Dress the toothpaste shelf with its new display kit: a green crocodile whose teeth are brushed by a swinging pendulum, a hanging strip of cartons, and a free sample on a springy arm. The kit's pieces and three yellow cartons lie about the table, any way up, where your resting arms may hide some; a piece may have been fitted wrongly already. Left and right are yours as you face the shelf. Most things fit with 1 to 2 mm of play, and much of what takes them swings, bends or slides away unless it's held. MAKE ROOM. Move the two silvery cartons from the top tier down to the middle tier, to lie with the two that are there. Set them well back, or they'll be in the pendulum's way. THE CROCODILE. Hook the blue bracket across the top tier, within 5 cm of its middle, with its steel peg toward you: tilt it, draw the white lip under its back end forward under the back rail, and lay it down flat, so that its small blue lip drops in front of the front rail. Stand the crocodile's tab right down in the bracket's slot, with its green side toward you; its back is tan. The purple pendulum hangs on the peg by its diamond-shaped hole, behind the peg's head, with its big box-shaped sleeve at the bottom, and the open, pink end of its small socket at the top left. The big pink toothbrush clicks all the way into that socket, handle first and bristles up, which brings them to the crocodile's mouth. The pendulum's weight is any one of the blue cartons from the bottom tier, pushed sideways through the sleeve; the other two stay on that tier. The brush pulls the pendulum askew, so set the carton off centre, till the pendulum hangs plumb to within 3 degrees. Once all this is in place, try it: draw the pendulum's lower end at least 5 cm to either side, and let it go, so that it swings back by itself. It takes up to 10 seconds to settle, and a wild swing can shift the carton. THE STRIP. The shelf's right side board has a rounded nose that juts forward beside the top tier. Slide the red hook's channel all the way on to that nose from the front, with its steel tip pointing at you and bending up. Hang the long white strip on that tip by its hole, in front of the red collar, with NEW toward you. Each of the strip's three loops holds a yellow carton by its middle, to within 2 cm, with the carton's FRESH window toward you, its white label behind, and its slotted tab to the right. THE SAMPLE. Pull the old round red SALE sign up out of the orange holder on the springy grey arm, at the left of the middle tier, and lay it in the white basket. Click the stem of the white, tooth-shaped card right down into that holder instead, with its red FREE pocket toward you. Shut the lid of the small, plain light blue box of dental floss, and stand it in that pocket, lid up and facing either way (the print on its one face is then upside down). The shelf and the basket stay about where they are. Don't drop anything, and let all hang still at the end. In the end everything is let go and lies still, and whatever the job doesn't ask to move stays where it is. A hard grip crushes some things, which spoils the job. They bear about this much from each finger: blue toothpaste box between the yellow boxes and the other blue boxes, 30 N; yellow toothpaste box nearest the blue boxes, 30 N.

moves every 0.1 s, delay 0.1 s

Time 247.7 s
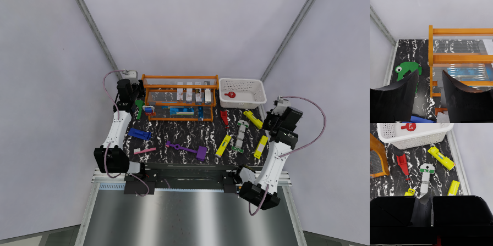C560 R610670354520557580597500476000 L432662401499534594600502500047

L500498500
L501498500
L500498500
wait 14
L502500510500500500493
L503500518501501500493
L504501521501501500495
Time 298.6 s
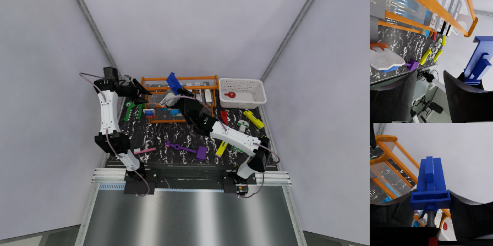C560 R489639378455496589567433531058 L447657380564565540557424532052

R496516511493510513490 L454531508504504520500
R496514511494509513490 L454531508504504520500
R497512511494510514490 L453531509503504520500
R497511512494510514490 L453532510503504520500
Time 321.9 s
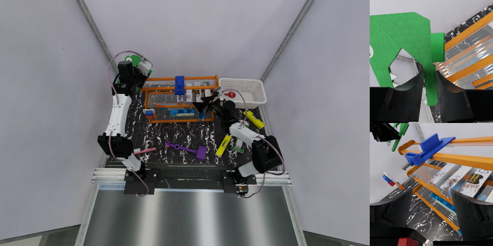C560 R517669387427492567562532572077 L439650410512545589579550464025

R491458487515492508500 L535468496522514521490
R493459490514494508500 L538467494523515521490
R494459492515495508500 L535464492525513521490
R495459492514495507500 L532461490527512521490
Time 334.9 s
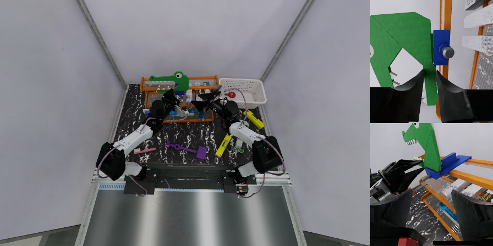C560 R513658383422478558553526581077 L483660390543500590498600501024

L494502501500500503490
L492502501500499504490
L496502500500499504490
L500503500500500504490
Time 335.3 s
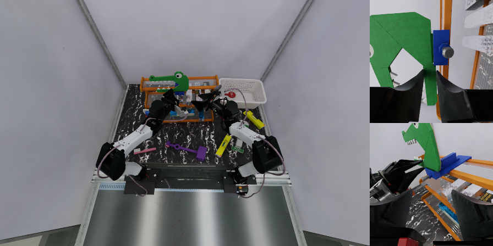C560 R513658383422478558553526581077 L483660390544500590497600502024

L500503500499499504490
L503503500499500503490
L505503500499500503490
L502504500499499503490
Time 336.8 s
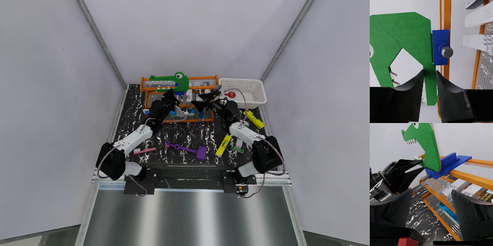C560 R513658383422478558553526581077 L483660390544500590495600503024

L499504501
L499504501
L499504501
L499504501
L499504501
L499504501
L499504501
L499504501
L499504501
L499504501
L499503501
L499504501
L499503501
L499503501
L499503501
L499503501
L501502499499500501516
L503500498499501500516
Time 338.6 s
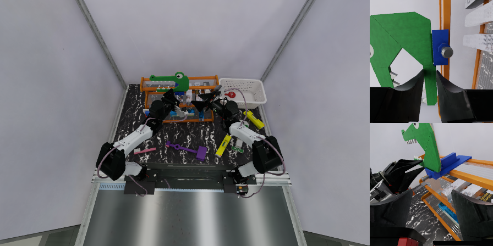C560 R513658383422478558553526581077 L483660390544500590494600503024

L503498497500501500515
L506489495502503498500
L498491483502503498500
L490493470501502498500
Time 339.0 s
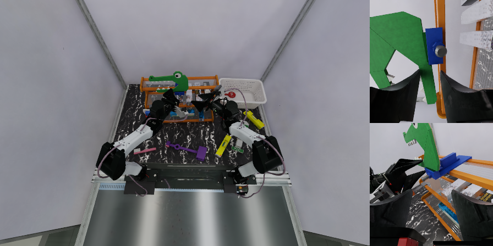C560 R513658383422478558553526581077 L482662391542503591492600500040

R496510492498498492467 L477492463500501496521
R492520484495496485467 L468490461498499494521
R493518484496496486477 L479481474501500492515
R494519483496495483500 L475476483499498488500
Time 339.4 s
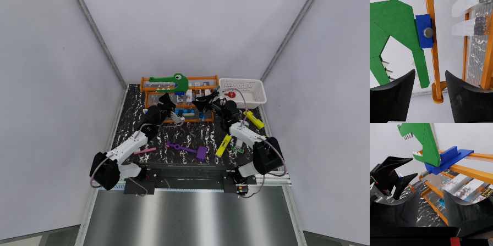C560 R512661381420485558553527581045 L475664382539508592490599496060

R495522484496496482500 L470480488495496485500
R496522486496496483500 L472483491494496486500
R495524482496495481500 L469474489494496483500
R496526482496495480500 L470467488494497481500
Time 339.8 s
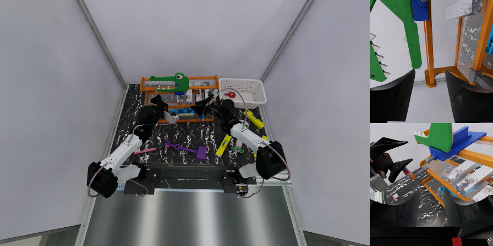C560 R510667376416500555553523581044 L464666380530516594496599485060

R497521484497496482500 L475465489496498482500
R497523483496496481500 L475466487496498481500
R498526483496496480500 L477471486494499481500
R499522487497497482500 L482474488495500482500
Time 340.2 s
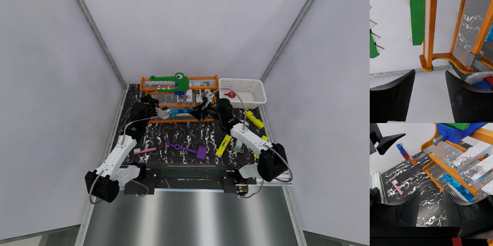C560 R507674371415517550552519583044 L452663378520524595509596474060

R500524486496497481500 L478472488495499482500
R500526486495497480500 L479472487495500481500
R500523488496497482500 L483472488497501483500
R499528487495497480500 L481472488496500482500
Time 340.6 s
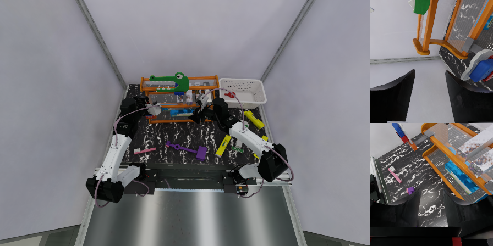C560 R505680366417533545552514584044 L439661376512533593523591465060

R500535487494497478500 L483476489494501482500
R500534489494498480500 L490478491496503484500
R500536487494497479500 L487480491496499483500
R501537485493497477500 L491484489495499481500
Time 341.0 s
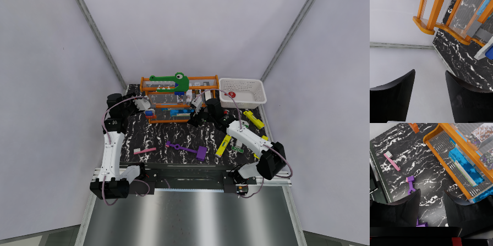C560 R504687361422549540551510586044 L427658374507542590537583459060

R499538482493495474500 L491486489495495479500
R499541480492495472500 L491488489496491479500
R501542478492495471500 L503495489498490479500
R503543478491495471500 L510498489500488479500
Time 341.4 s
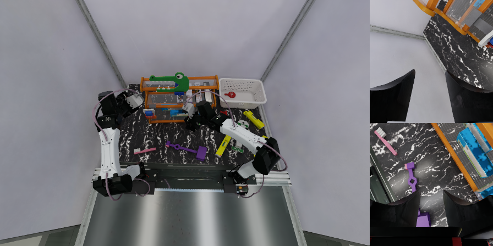C560 R501696355433566533548506588044 L420660371502552585554571455060

R505543477491495471500 L509499490501484480500
R505542477491495471500 L507501490502481480500
R506541477491495470500 L508504489502480480500
R506539476491495470500 L506506488502479480500
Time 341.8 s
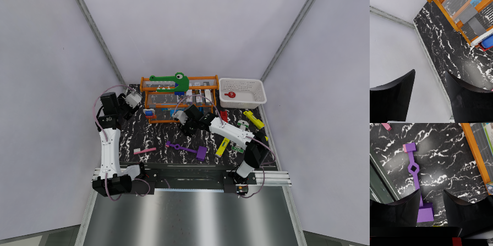C560 R498707348450584523544502590044 L419664367495559580571558461060

R509529483494497478500 L507498493505485485500
R511527484494497479500 L507497495505487486500
R511523485494498480500 L507496496506488487500
R506523486494497481500 L508497497506488487500
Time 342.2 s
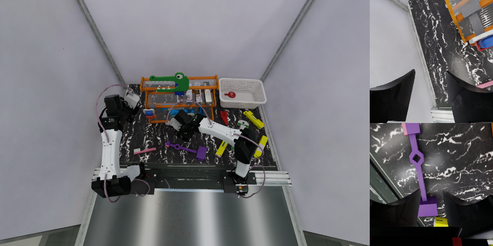C560 R498716342467593515539499592044 L419669363487565575583548473060

R506521488495498485500 L509494499507492489500
R510519488495498486500 L510493500507494490500
R510515491496499487500 L509491501508495491500
R507513492496499488500 L509492501507496491500
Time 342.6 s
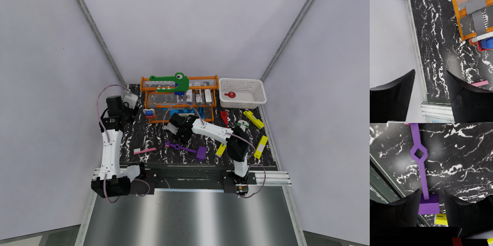C560 R498720339478597511536498593044 L418672361483568572589542482060

R506515490496499488500 L510492502507496492500
R508515489496499488500 L510491502508497492500
R508514490496500488500 L510491503508497492500
R507513491496500489500 L510492503507497492500
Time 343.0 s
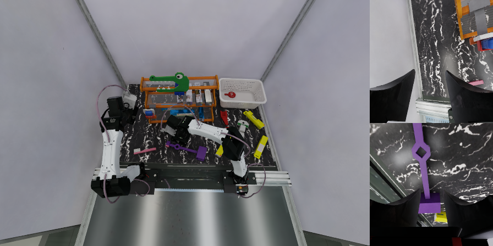C560 R497723337484598508534497594044 L418674360481570569592538487060

R507511493496501491500 L510490504508498493500
R509509495497501492500 L510488505508500494500
R509507496497501493500 L510487507509502495500
R508506497498501494500 L510487507509503496500
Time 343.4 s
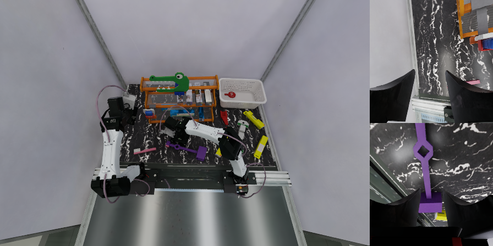C560 R497725336489599507533497594044 L418675359479571567593535491060

R507507497498501495500 L510486508509503496500
R508507496498501495500 L510486508509503496500
R508507496498501495500 L510486508509503496500
R508507496498501495500 L510486508509503496500
R508507496498501495500 L510486508509503496500
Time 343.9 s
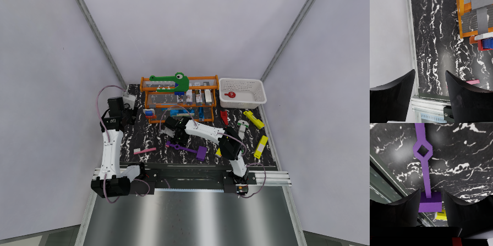C560 R497725336489599507533497594044 L418675359479571567593535492060

R508507496498501495500 L510486508509503497500
R507507496498501495500 L508487508508503497500
R506507497498501496500 L506491507507503498500
R504505498498500497500 L504495507504502498500
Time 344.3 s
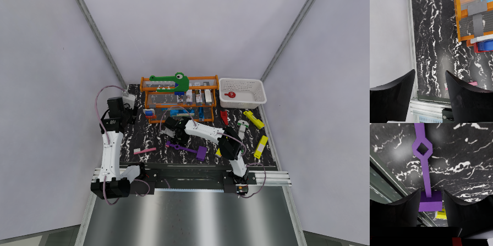C560 R498725336491599506534497594044 L419673359481568570594534493060

R503502499 L503496506504502499500
R502501499 L503496505503502499500
R502501499 L503496505503502499500
L503496505503502499500
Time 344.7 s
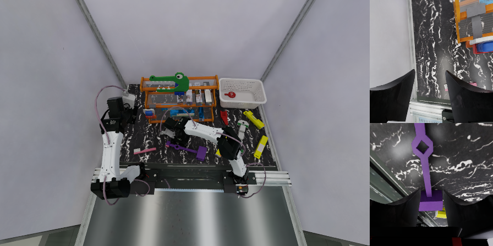C560 R499726335493600505534497594044 L419672360481568571594534493060

L503496505503502499500
L503496505503502499500
L503496505503502499500
L503496505503502499500
L503497504
L502498503
hold
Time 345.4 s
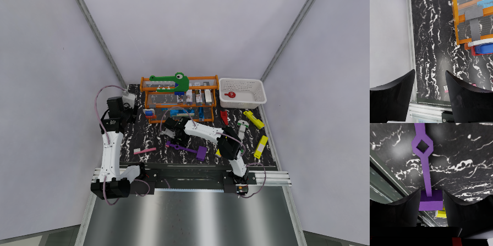C560 R499726335493600505534497594044 L420672361482566573594533492060

hold
hold
R498510494498499493500 L499508495498494495500
R497519486495497485500 L498515491495487491500
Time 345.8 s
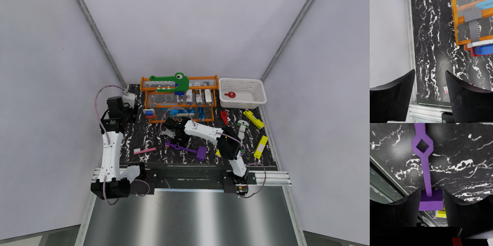C560 R499726335494600505534498594044 L420672361483566573594533492060

R496517487496497487500 L496520487494481487500
R500510489497498491500 L494524484492477486500
R505497494500500496500 L493529481489474485500
R503490500 L492531479488473485500
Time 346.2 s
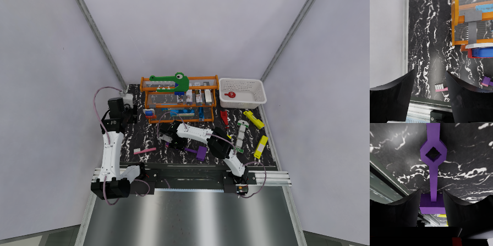C560 R498734331505600499529499596044 L421675359482570570598521504060

R501491502 L492532479487473485500
R501491503 L492533478487473485500
R500491503 L491532477487473485500
R500491503 L491531477487473485500
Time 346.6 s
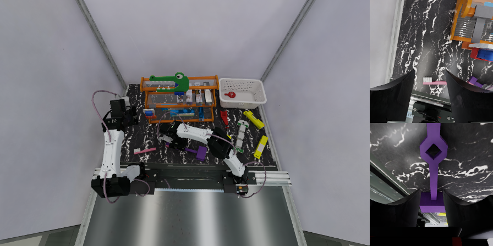C560 R499734331506600499529499596044 L420682356480578560597507524060

R500491503 L491531476487473485500
R500491503 L492531476487473485500
R500491503 L494531476487473484500
R499492502 L495531476487474484500
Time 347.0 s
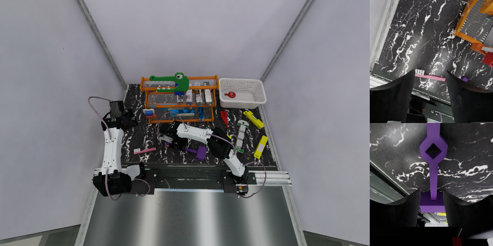C560 R499734331507600500529498596044 L418689352479585548589496546060

R499492502 L497530476487475483500
R498492502 L498530476487476483500
R499492502 L500529476487476483500
R499492502 L501529476487476482500
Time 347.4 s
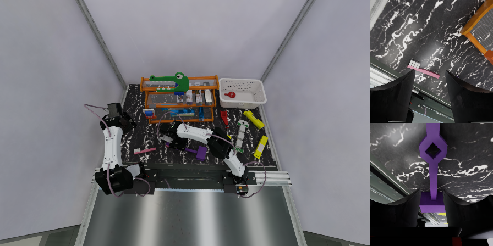C560 R499734331507600500529498596044 L416696348482591537574488566060

R499492502 L501529476487476482500
R499492502 L501528475487476482500
R498492502 L502528475487476482500
R498492502 L504527475487477482500
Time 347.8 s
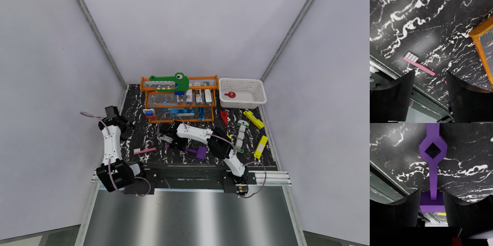C560 R499734331507600500529498596044 L415703344490596526555483582060

R498492501 L504527476487477481500
R498492501 L505526476487477481500
R499493501 L505525476487477481500
R499493502 L506525475487477481500
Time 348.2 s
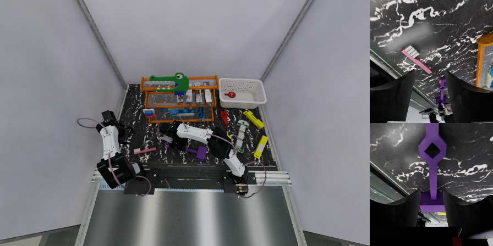C560 R499733331507600500530498595044 L413710340500598518532483593060

R499493502 L506524475488477481500
R499493501 L507524475488477480500
R498492501 L507522478489479481500
R498493501 L507519481490481483500
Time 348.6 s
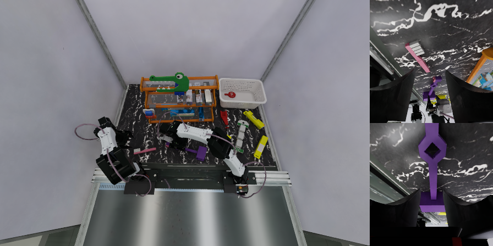C560 R499733331507600500530498595044 L413718335512599511508488599060

R498493501 L507515484491485485500
R498493501 L507509488493489489500
R498493501 L506507488493491490500
R499493502 L507507488493492491500
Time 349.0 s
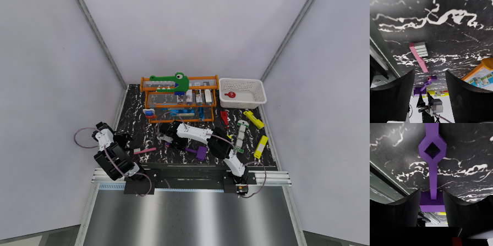C560 R499733331507600500530498595044 L412722333520597510492492599060

R499493502 L506509486493491490500
R499493501 L507510485493491489500
R498494501 L507509485493490489500
R499494501 L507507487493492490500
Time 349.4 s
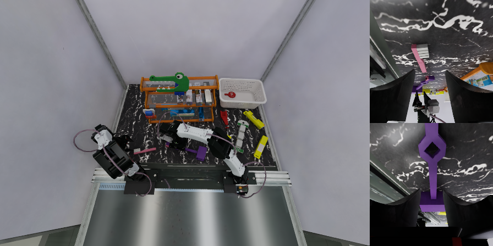C560 R499733331507600500530498595044 L412725331524597509484495599060

R499495501 L508504489494495492500
R499495501 L508502491495497493500
R499495500 L509501491495498494500
R499495500 L509501490495498494500
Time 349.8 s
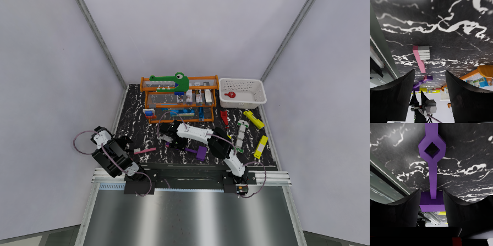C560 R499733331507600500530498595044 L411726331526596509480496598060

R499495501 L509501490494499494500
R499495501 L509500490494499494500
R499495501 L508500490495499494500
R499495501 L508500490495499494500
R499496501 L508500490495499494500
R499496501 L508500490495499494500
R499497500 L508500490495499494500
R499498500 L508500490495499494500
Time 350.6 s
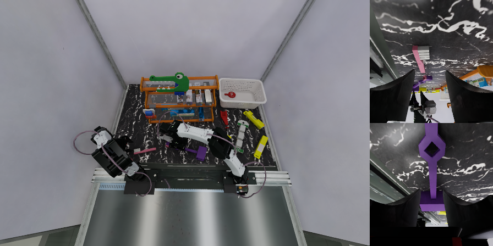C560 R499732331506600501530498595044 L411726331527596510479496598060

L508500490495499495500
L508499491495500496500
L506498493497500497500
L505499495497500498500
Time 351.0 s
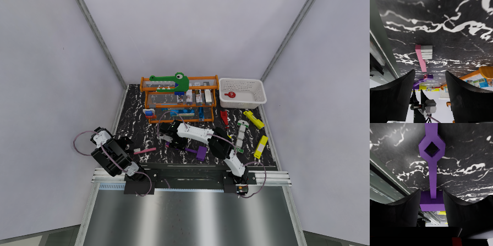C560 R498732331506600501530498595044 L412726330530595507478499598060

L504499496
L504499496
L504499496
L504499496
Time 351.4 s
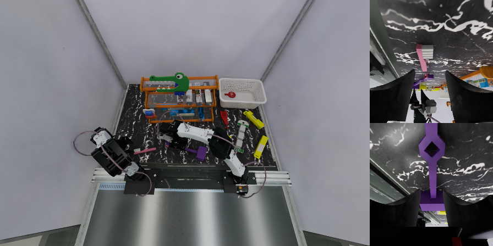C560 R498732331506600501530497595044 L412726329530595507478500598060

L503499496
L503499496
L503499497
L502499497
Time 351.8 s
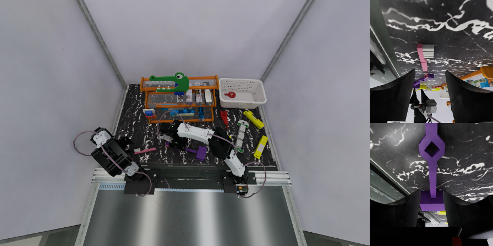C560 R498732331506600501530497595044 L413726329530595507478500598060

L502500498
R503510502 L504509498500500500500
R505519503 L505517498
R507525503500501500500 L506522499501499501500
R509528502 L504520503
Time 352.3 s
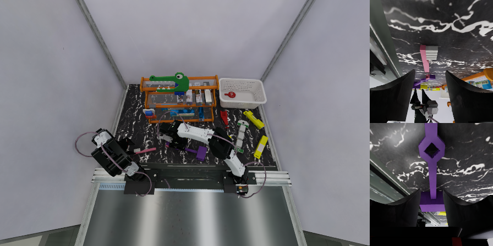C560 R499733331505600501530497595044 L414729327532595505478502598060

R507526502 L501517506502499502500
R505523501500500499500 L500514507
R504518501 L499510507
R505517500 L501509505
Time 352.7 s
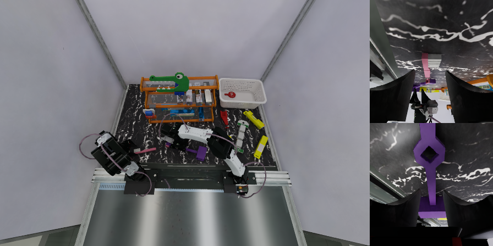C560 R500738331505600501531497595044 L416734327532595505476502597060

R507519499 L501508504
R508521498498500497500 L503509503
R509522497498500496500 L504509503500501500500
R508521498498500497500 L503509503
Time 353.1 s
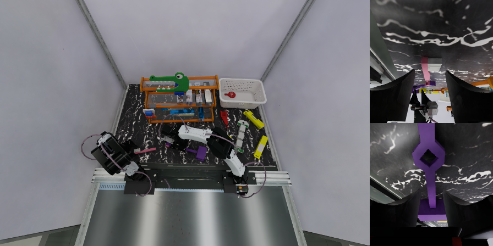C560 R500739332504600502531497595044 L416736327532595506476502597060

R509520497498500496500 L502506504
R509519497498500496500 L501504503
R508517498498500496500 L500502504
R508517497498500496500 L501501503
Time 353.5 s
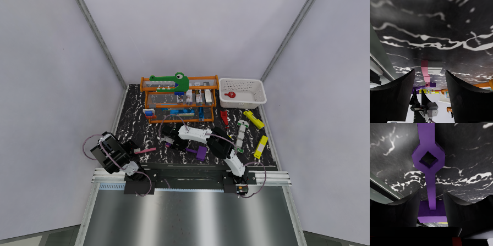C560 R499740332504600502531497595044 L417738327532595505476503597060

R509517497498500496500 L501501503
R509517497498500496500 L501501503
R509517497498500496500 L501501502
R509517497498500496500 L501501502
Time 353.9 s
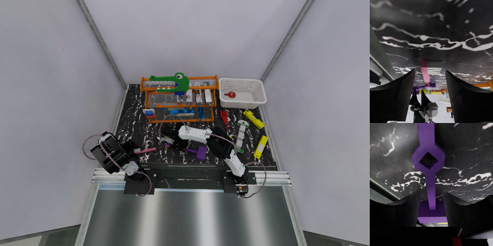C560 R499740332504600502531497595044 L417738327532595505476503597060

R509516497498500496500 L501501502
R508514497498500496500 L501501502
R506513498498500497500 L501501502
R506513498498500497500 L501501502
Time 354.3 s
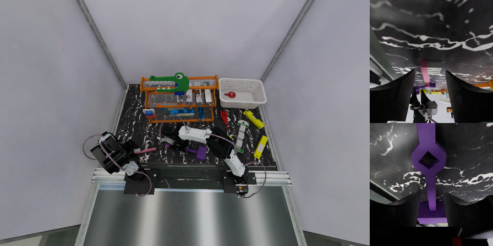C560 R500741331504600502531497595044 L417738327532595505476503597060

R506513498498500497500 L500501502
R507513498498500496500
R507513498498500496500
R506512498498500497500
